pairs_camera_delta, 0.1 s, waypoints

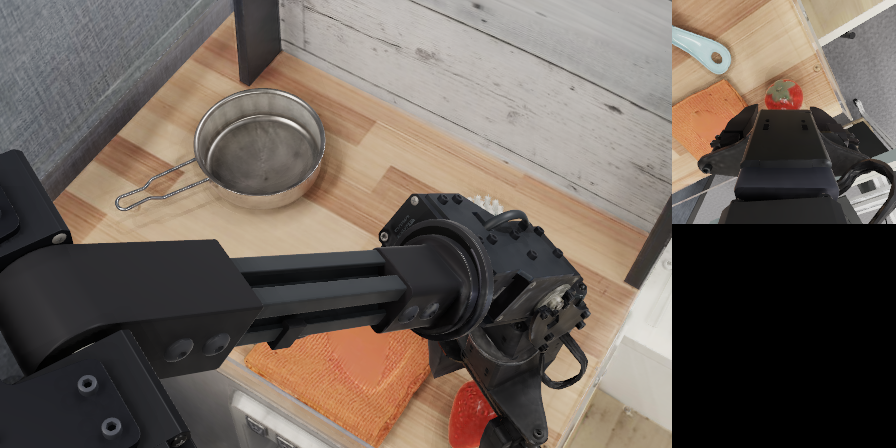R 84 106 573, -3 53 84, 46 76 -46, 48. Camera 596, 0 -52 -85

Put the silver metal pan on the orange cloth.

position x=-45 y=-54 z=-1 rotation rx=+0.2 ry=+0.7 rz=-1.1 grip=-6
